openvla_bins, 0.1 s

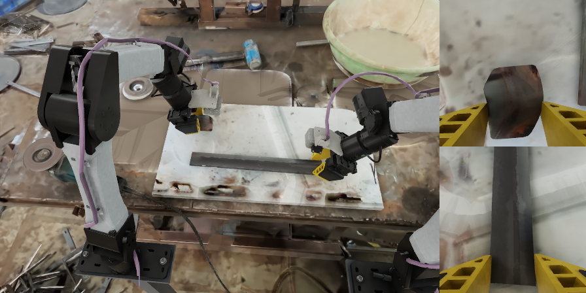R 243 46 770, -57 41 71, 11 -82 56, 38. L -61 -68 836, 39 51 77, -12 85 -51, 47. Camera 703, -7 -57 -82

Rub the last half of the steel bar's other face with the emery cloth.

128 128 128 128 128 128 0 128 129 130 128 128 128 7
